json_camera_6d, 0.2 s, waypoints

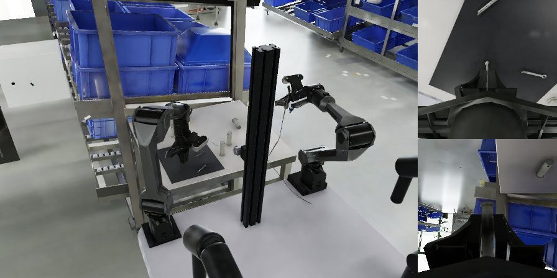R 324 -148 1427, -18 6 98, -97 18 -19, 13. L -98 79 1374, 3 81 58, 58 -49 65, 2. Camera 870, 0 -83 -56
{"right": {"position": [0.324, -0.148, 1.427], "rotation": [0.184, 0.983, -0.026, -0.966, 0.176, -0.187], "gripper": 0.013}, "left": {"position": [-0.098, 0.079, 1.374], "rotation": [-0.814, -0.317, 0.487, 0.580, -0.486, 0.654], "gripper": 0.002}}

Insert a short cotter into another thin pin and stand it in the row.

{"right": {"position": [0.324, -0.147, 1.427], "rotation": [0.185, 0.982, -0.026, -0.966, 0.177, -0.187], "gripper": 0.000}, "left": {"position": [-0.094, 0.094, 1.376], "rotation": [-0.813, -0.284, 0.508, 0.580, -0.456, 0.675], "gripper": 0.000}}
